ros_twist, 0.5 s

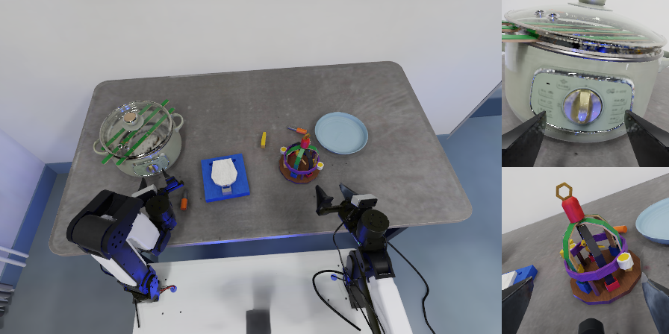R 231 -246 132, 94 29 -20, 19 -89 -42, 88. L 331 295 98, 94 32 -13, 34 -93 16, 65. Camera -118 -3 891, 50 -2 -87, -7 -100 -2

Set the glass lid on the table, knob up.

right_twist: {linear: {x: 0.000, y: 0.000, z: 0.000}, angular: {x: 0.00, y: 0.00, z: 0.00}}
right_gripper: {position: 0.088}
left_twist: {linear: {x: 0.005, y: 0.039, z: 0.149}, angular: {x: 0.03, y: 0.37, z: -0.14}}
left_gripper: {position: 0.068}
